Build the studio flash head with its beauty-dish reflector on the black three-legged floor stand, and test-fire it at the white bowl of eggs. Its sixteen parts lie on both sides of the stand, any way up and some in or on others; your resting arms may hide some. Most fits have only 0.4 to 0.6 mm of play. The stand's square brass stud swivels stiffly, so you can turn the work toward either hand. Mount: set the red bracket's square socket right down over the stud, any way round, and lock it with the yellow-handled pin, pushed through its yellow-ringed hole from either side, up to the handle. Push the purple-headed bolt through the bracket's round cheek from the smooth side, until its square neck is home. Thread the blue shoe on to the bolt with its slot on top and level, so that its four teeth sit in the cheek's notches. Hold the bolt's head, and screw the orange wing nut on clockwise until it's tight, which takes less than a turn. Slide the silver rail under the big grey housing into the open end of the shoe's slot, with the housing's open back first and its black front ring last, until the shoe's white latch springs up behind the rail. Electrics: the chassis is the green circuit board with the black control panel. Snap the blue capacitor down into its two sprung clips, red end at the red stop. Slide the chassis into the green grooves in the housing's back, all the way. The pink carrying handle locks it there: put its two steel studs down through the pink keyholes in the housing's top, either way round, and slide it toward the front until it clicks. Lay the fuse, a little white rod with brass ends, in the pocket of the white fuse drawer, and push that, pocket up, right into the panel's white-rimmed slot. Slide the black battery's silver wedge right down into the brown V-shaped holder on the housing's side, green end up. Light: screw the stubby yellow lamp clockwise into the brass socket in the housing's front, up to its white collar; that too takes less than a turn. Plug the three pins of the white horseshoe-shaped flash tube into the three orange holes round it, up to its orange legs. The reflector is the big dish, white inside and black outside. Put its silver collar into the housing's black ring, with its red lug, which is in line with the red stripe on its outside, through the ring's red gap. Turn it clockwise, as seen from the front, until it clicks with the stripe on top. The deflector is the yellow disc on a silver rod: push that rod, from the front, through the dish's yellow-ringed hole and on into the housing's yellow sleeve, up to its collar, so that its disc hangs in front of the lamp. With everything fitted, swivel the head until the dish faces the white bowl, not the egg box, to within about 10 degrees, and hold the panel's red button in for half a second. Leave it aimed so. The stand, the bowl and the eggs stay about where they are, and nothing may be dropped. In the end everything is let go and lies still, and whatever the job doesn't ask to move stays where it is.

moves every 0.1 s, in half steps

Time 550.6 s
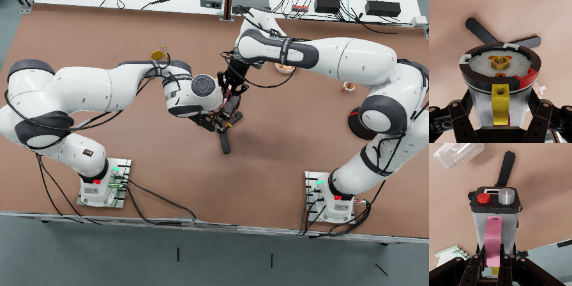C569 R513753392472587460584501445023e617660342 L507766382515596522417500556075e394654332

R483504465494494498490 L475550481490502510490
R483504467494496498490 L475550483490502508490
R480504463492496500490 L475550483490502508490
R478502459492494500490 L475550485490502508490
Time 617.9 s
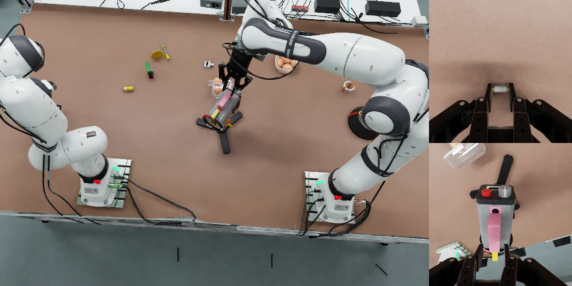C569 R515743394473588460585502448036e618659341 L305821405500600499600500500027e357661363

R507530564517470523500 L510434506500488498490
R509534580519466527500 L523414513502476496490
R511530580519468527500 L551418524502468494490
R509524576519470525500 L573428531504466494490
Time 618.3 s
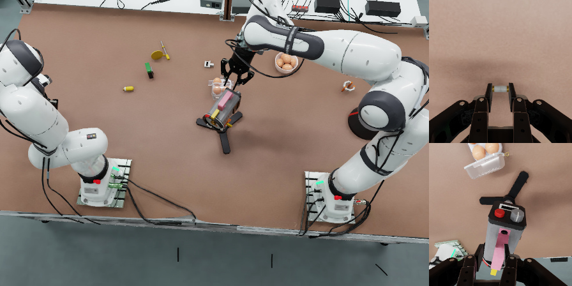C569 R517748405469588463591516461036e618660344 L307811407502600498599498511027e360657355

R507518568519472523500 L587442534502468494490
R505516566519472523500 L594458536502472494490
R507514566519472523500 L594466536502474496490
R509516568519472523500 L594470540502476496490
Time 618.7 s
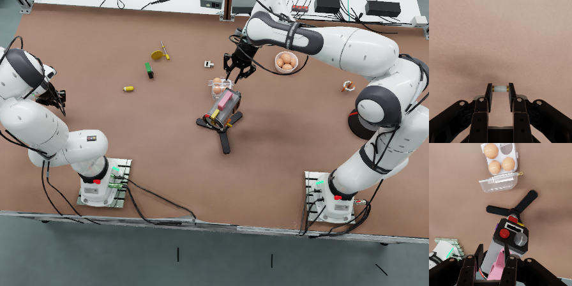C569 R519751414466588467593527476036e618662348 L320804412505600498596496526027e364654346

R504512552513478517500 L569478531502482498490
R504512552513480517500 L571480531502484498490
R502512556515478519500 L573480533500484498490
R505514564519474521500 L586480537500482496490
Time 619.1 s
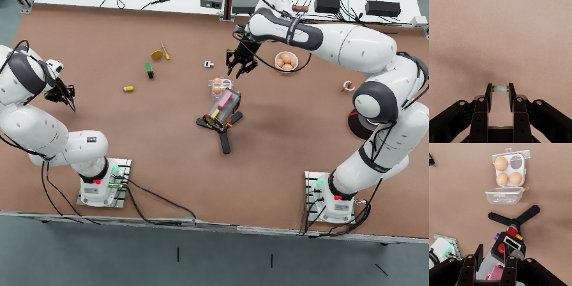C569 R521753421463588470593535488036e618663351 L330802416506600498594495535027e367653343

R504512552515480517500 L569482533500488498490
R504514554515480517500 L573482535502488498490
R502514556515478519500 L578484537502486496490
R505516564519476521500 L590482540502482496490
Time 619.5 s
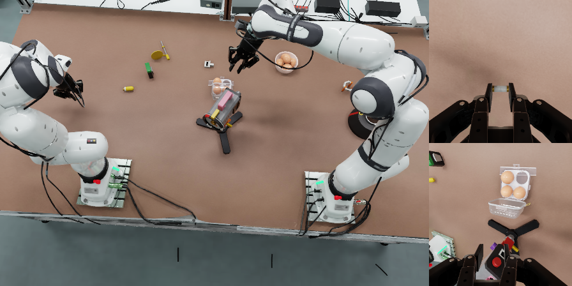C569 R523756429461588472591541500036e618665354 L340800420506600498591495540027e369653342

R502512552515482517500 L575486535502486494490
R500516554515480517500 L582486537502486494490
R498516556517478519500 L584486541502484494490
R499520564519476521500 L594484546502482494490
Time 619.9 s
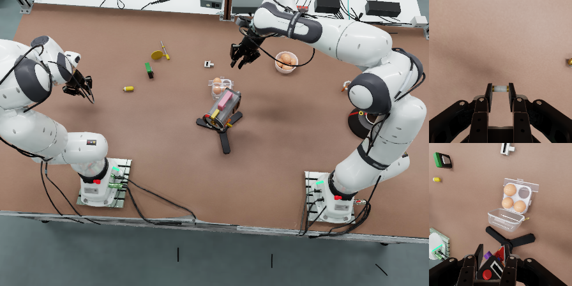C569 R524758437458587475588546513036e618667358 L351799424507600498589495546027e370653342

R498516552515482517500 L580486541502486494490
R498518552515480517500 L582486543502486494490
R494518554517478519500 L584486545502484492490
R494522560521476521500 L594486550502482492490
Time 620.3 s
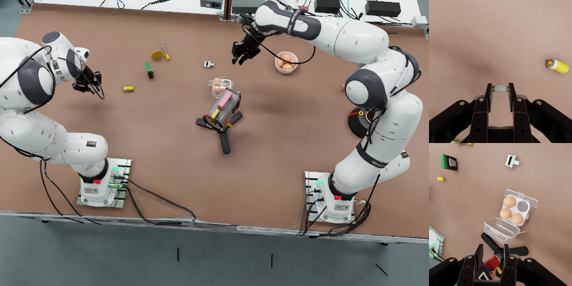C569 R526762444456587478583549526036e618670362 L361797428508600498585494552027e372653342

R492516550515482517500 L578490543500486492490
R492520550515482517500 L582492545500486494490
R488522553517480519500 L586496547500486494490
R488526559521476521500 L596498552498484494490
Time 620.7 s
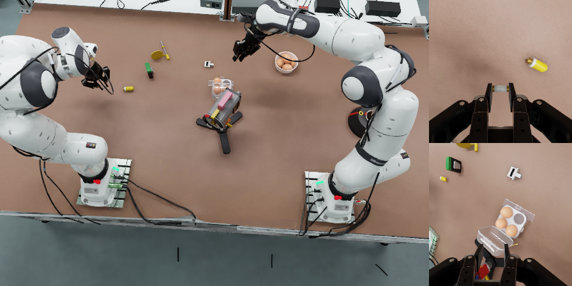C569 R527766451453586481578550538036e618673366 L372795433509600499582493557027e374653342

R486520547517482519500 L582502545498488494490
R484522545517482519500 L584506547498488492490
R482524547519480519500 L586512551496486492490
R480526551521476521500 L596514556496484492490
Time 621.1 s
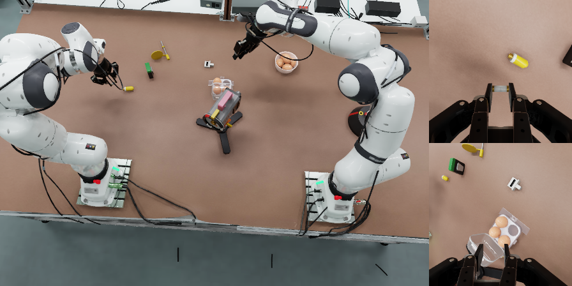C569 R527771458451586484571550549036e618677371 L382793437511599500579491561027e376653344

R482520543517482519500 L582516549496486494490
R482524543517482519500 L588518550496488494490
R480528545519480519500 L592518552496486494490
R478532549523478521500 L602518556496484492490
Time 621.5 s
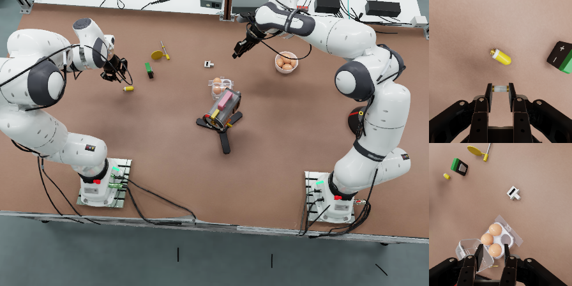C569 R527776464448584486563549561036e617681375 L393792442511599500575491566027e378654348

R478524539519482517500 L586518549496488492490
R478526539519482517500 L590520548494488492490
R476528541521480517500 L594520550494486492490
R474534545523478519500 L604520554494484492490
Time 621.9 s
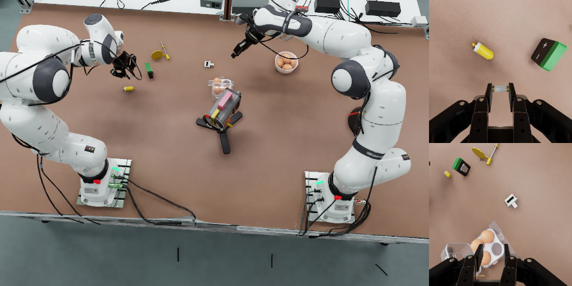C569 R526781469446583489555545571036e617685378 L403791446512599500571491570027e380655352

R475526537519482517500 L590520546494486492490
R475530535519482517500 L594524546494486492490
R473532537523480517500 L598524548494486490490
R472536539525478517500 L608524552494484490490
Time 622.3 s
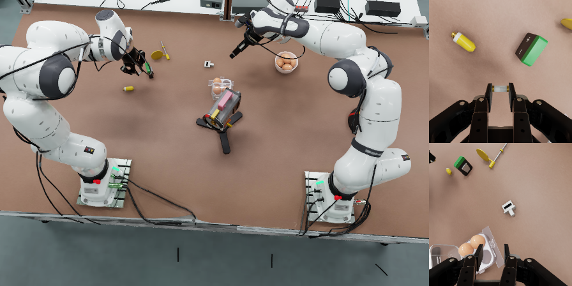C569 R524787474443582492545540580036e617691382 L414791451513599500567491574027e383656357

R475528531521484515500 L594524544494488490490
R473530531521484515500 L598526546494488492490
R471532531523482515500 L602526548494486492490
R469536531527478515500 L610526552494484490490
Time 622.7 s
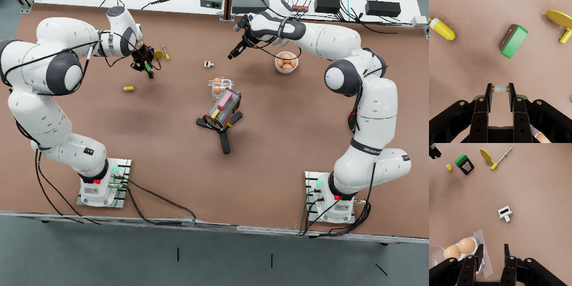C569 R521793477440580495537533587036e616696385 L424791456514599500562491578027e386659362

R473528527521482513500 L594526542494488492490
R473530525523482513500 L596530544494486492490
R471532525525482513500 L600530544494486492490
R469534527529480513500 L610530550494484490490
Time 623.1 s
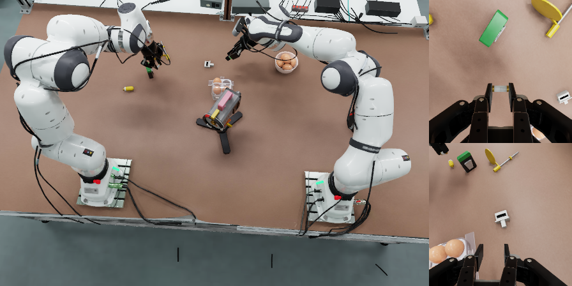C569 R518799480437578497528525593036e615701388 L435791461515599501557491582027e390661367

R473526521522484511500 L594530540494488492490
R475526517522484509500 L598532542492486492490
R475524517522484509500 L600534544492486492490
R473524517524482509500 L610534548492484492490
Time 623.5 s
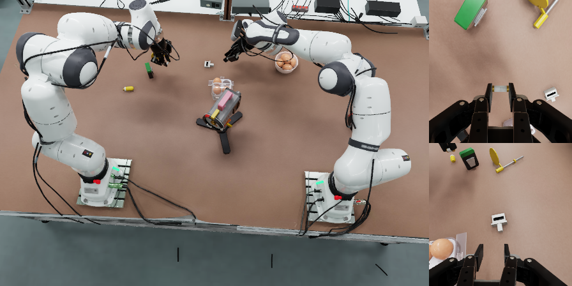C569 R515804482435576500520517597036e615706389 L446792465517599500552491585027e394665372

R477518513520486509500 L594534540494488492490
R479516513518486509500 L598538542492486492490
R480516511518486507500 L600540542492484492490
R478514511520486507500 L610540548492482492490
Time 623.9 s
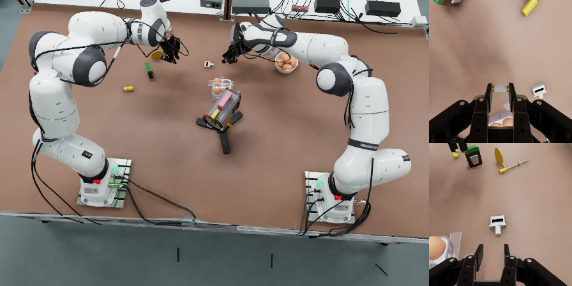C569 R513807483434575502513509599036e614709391 L457792470518598500545491589027e398669376

R482510509516490507500 L594540540492486492490
R480510507514490507500 L598544540492486492490
R480510505512492506500 L600546542492482492490
R480510507514492505500 L608546546492480492490
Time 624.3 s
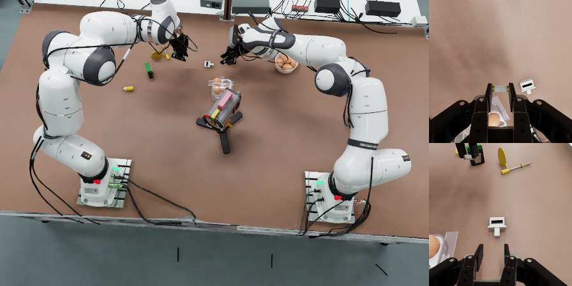C569 R511809484433574503510504599036e614712391 L467794475520598500538492592027e403675381

R482508507512494506500 L592544538492484492490
R480510505508494506500 L596550540492482492490
R478512505506496504500 L596556542490478490490
R476510505506496504500 L594556540490478490490
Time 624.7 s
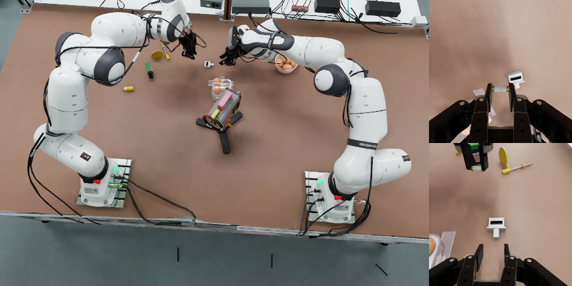C569 R510811484432573504508502600036e613714392 L478796479521598500529494595027e407682386

R478508505506496504500 L596562540490476490490
R480504503506496504500 L592566538490474490490
R484500503504496504500 L577562531490478490490
R486498503504498504500 L565568525488476490490
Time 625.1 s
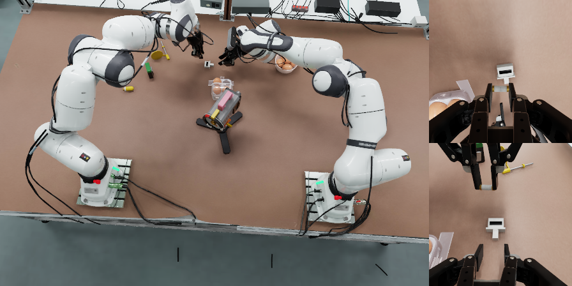C569 R509812484432573504508502600036e613715392 L487800483523597500519496598027e412689390

R488496500504498504500 L553568520488474488490
R488496498504496502500 L543562516490478488490
R490498500 L534560511492484490490
R494498502 L528556509494490492490
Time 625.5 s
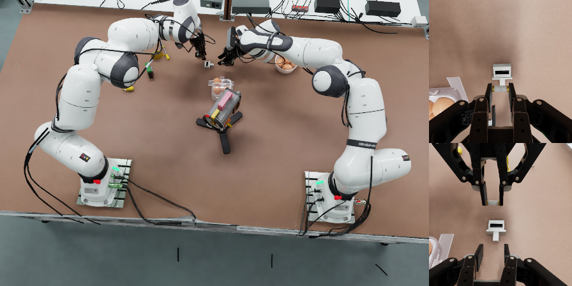C569 R508812484431572504507501600036e613716392 L490805485524597499510499599027e414694392

R496500502 L528554507496492492490
L528550505496494492490
L528552505496494492490
L526552507498496490490
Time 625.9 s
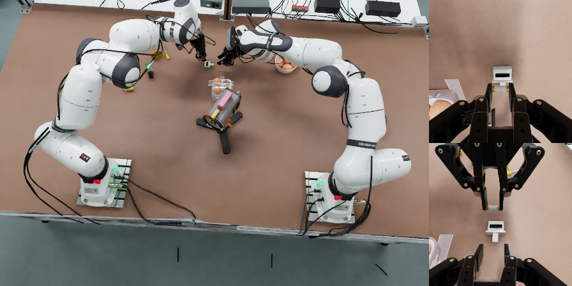C569 R507812484431572504506500600036e612716392 L490807484524597498509500600027e414696393

L526554507498496490490
L526552507498496490490
L526546507498496490490
L526542507498496490490
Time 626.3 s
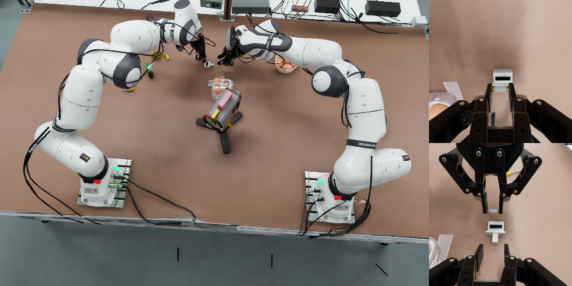C569 R507812485431572504506500600036e612716392 L490809484524597498509500600027e415697393

L526538507500496490490
L526536507500496490490
L526536507498496490490
L522534505498498492490
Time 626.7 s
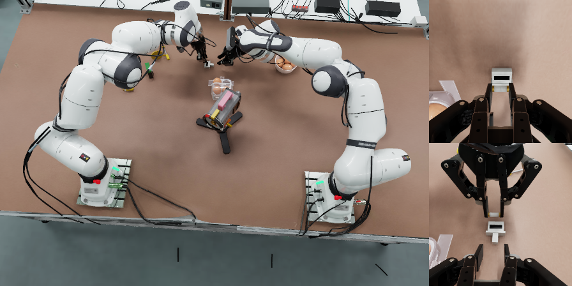C569 R507812485431572504506500600036e612716392 L491812485526596498507500600027e415699394

L516526505
L512514504
L506502502
L502492500
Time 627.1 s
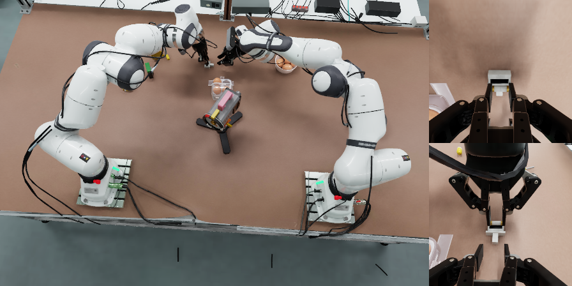C569 R507812485431572504506500600036e612716392 L493815486528596498507500600027e416702395

L500490498
L498492494
L496494492
L496496492
L496496492
L494496492
L494496492
L494496492
L494496492
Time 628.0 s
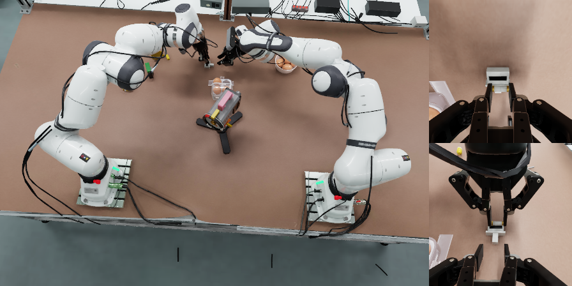C569 R507812485431572504506500600036e612716392 L494814486528596498507500600027e416702395

L494496492
L494496494
L496498496
hold
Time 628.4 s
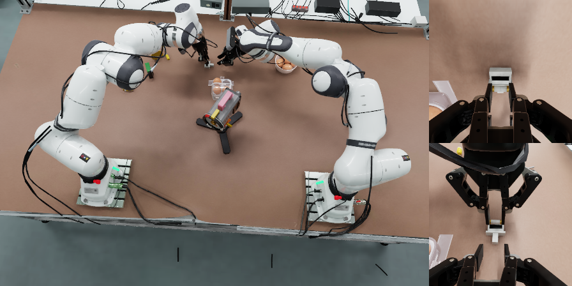C569 R507812485431572504506500600036e612716392 L493814485528596498507500600027e416701395

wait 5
L500506502
L500510502
L500516502
L500520504
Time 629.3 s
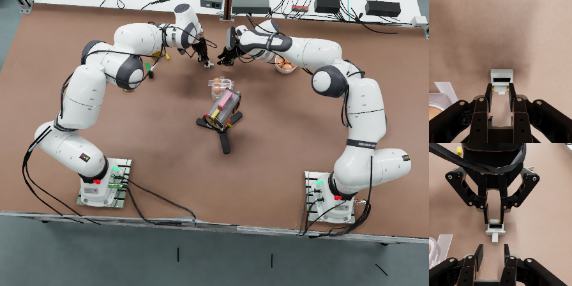C569 R507812485431572504506500600036e612716392 L493814485528596497507501600027e416701395

L502522504
L504524506
L506522508
L506522512
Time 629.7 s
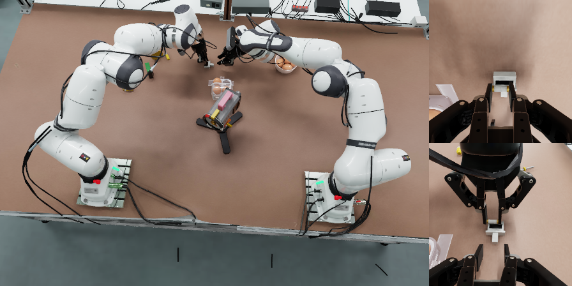C569 R507812485431572504506500600036e612716392 L492816484528596496508502600027e416701395

L507520514
L507520514
L509518514
L509516514
L509516514
L509516514
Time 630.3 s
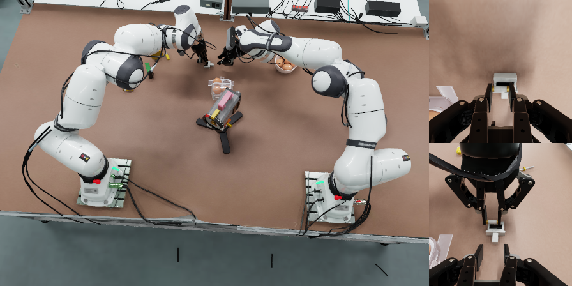C569 R507812485431572504507500600036e612716392 L492816484527596496508502600027e416702395

L509514516
L509512514
L506506512
L506500508
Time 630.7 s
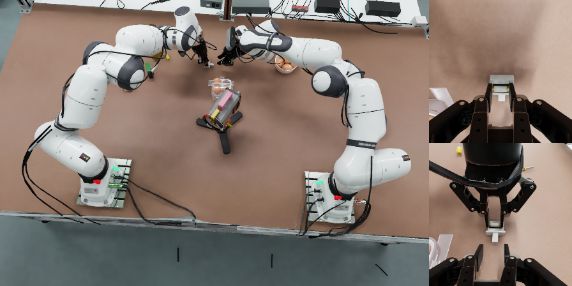C569 R507812485431572504507500600036e612716392 L493818485528596497507501600027e416703396

L502500504
hold
hold
hold
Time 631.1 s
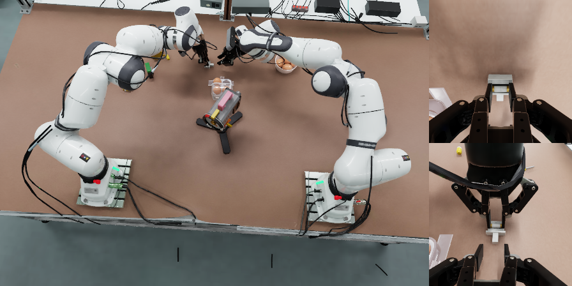C569 R507812485431572504507500600036e612716392 L493818485528596498507500600027e416704396

hold
L500498498500500502514
L500498498500500502509
L498498498500500502509
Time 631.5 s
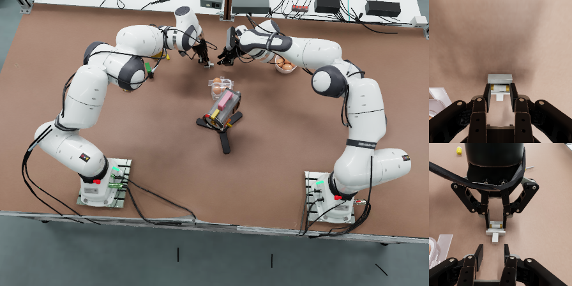C569 R507812485431572504507500600036e612716392 L493818486528596498507500600034e416704396

hold
hold
hold
hold
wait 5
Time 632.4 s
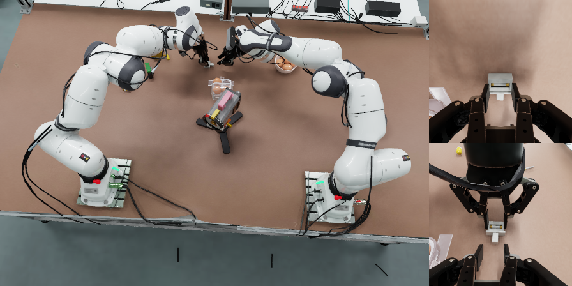C569 R507812485431572504507500600036e612716392 L494818485528596498508500600036e416704396

hold
hold
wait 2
L494494498
L492488498
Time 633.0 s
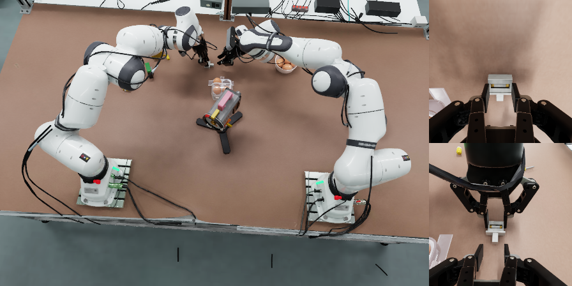C569 R507812485431572504507500600036e612716392 L493818486528596498507500600036e416704396

L494484498500500500465
L494482498500500500465
L496486496500500500465
L496490494498500500480
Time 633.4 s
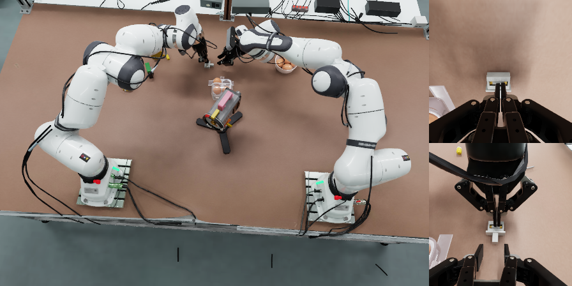C569 R507812485431572504507500600036e612716392 L493817486528596498507500600002e416703396

L494496494
L494498494
L496500496
L496500496
L498504496
L498506496
L498508496
L498510496
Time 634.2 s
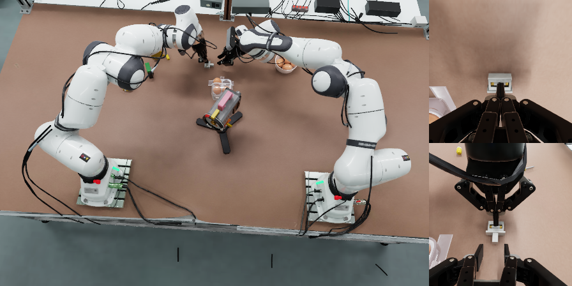C569 R507812485431572504507500600036e612716392 L493817486527596498507500600000e416703396

L498512498
L498512498
L500512500
L500514502
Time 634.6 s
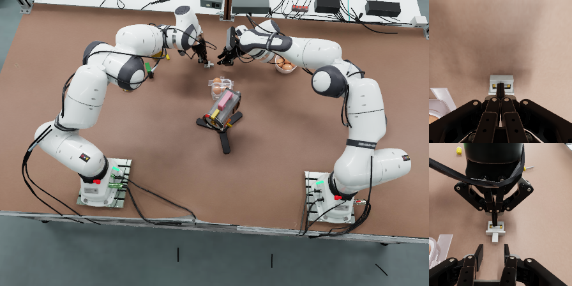C569 R507812485431572504507500600036e612716392 L492818485527596497507501600000e416703396

L502514502
L502514504
L502512504
L502512504
L502512506
L502512506
L502510506
L504510506
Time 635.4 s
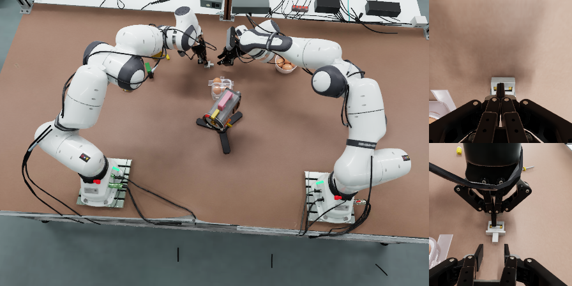C569 R507812485431572504507500600036e612716392 L492819485527596497507501600000e416703396

L504506506
L504506506
L504506504
L504504502
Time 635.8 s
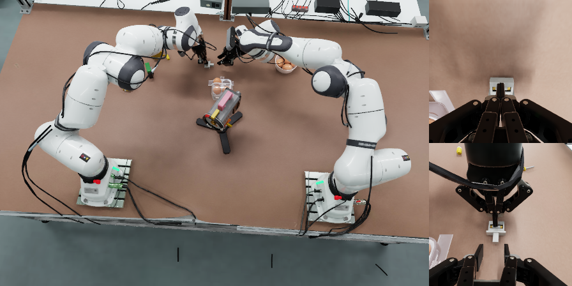C569 R507812484431572504507500600036e612716392 L492819485527596498507501600000e416703396

L504504502
L502490502
L502476502
L502464502
L502452500
L502444498
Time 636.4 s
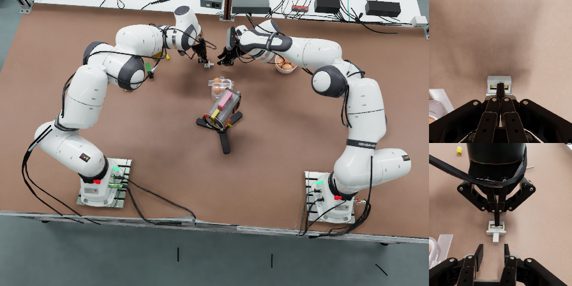C569 R507812484431572504507500600036e612716392 L492817486528596499507500600000e416703396

L502440494
L498438488
L495438484
L493448482
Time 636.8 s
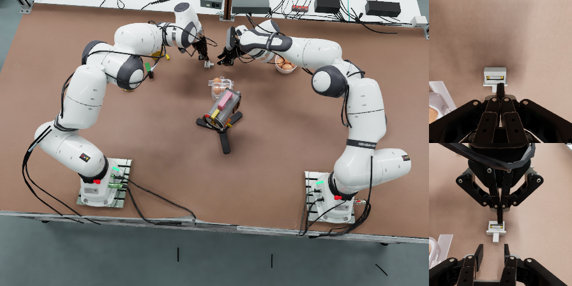C569 R507812484431572504506500600036e612716392 L493813488529596500507498600000e416702395

L491458482
L491466480
L491472480
L491472480
